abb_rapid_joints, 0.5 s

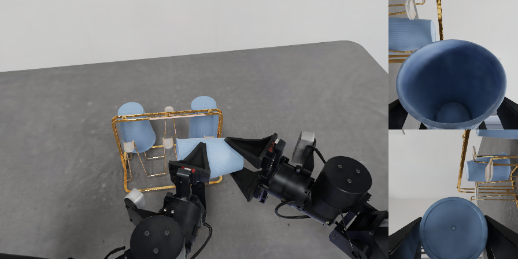R joints 33 69 11 60 -13 89, 273 -81 191, 70 72 0, 0 0 -100, 62. L joints -68 93 30 64 -42 -88, 259 -27 193, 90 -44 -1, 0 -1 100, 86. Camera -42 35 623, 66 -11 -74, -16 -99 0
T_ROB_R: MoveAbsJ [33.0,69.0,11.1,60.2,-13.2,89.3], vmax, fine, tool0;
T_ROB_R: g_MoveTo 62.3;
T_ROB_L: MoveAbsJ [-67.7,93.2,30.5,64.4,-41.7,-88.0], vmax, fine, tool0;
T_ROB_L: g_MoveTo 85.6;

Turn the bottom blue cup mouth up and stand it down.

T_ROB_R: MoveAbsJ [33.0,68.9,11.1,60.2,-13.5,89.3], vmax, fine, tool0;
T_ROB_R: g_MoveTo 48.1;
T_ROB_L: MoveAbsJ [-66.1,94.8,31.6,64.9,-39.6,-88.1], vmax, fine, tool0;
T_ROB_L: g_MoveTo 59.1;
